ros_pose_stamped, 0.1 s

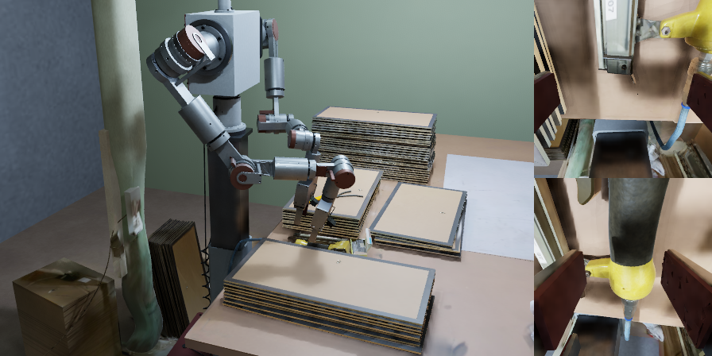R 357 -101 82, -29 14 -95, -4 -99 -13, 45. L 285 -11 102, -16 -1 -99, -4 -100 1, 83. Base. Camera 682 -1809 925, -26 90 -34, 96 28 0
right_pose: {position: {x: 0.3569, y: -0.1012, z: 0.0819}, orientation: {x: -0.987, y: 0.013, z: 0.146, w: 0.067}}
right_gripper: {position: 0.0453}
left_pose: {position: {x: 0.2853, y: -0.0112, z: 0.1018}, orientation: {x: 0.997, y: -0.018, z: -0.079, w: 0.005}}
left_gripper: {position: 0.0831}
base: {forward: 0.0000, left: 0.0000, turn_left: 0.000}

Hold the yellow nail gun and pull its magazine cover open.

right_pose: {position: {x: 0.3571, y: -0.1012, z: 0.0821}, orientation: {x: -0.987, y: 0.013, z: 0.146, w: 0.067}}
right_gripper: {position: 0.0463}
left_pose: {position: {x: 0.2805, y: -0.0085, z: 0.0884}, orientation: {x: 0.997, y: -0.022, z: -0.081, w: 0.003}}
left_gripper: {position: 0.0839}
